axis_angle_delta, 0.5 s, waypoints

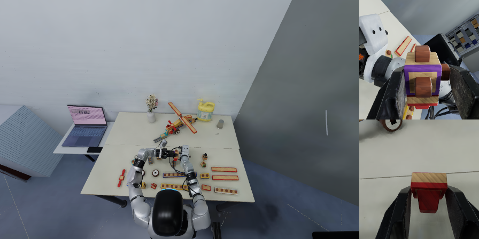R 468 -66 64, 86 0 -52, -4 -100 -7, 31. L 350 -3 230, 6 -98 -20, -65 -19 73, 42. Camera -57 -44 1066, 65 2 -76, 3 -100 -1

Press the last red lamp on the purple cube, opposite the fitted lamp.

right position: -5.2 -3.3 3.8; rotation: 0.33 0.19 0.93 31.6; gripper: 0.0
left position: 0.3 -1.8 -3.3; rotation: 0.45 -0.89 -0.10 31.5; gripper: 0.0
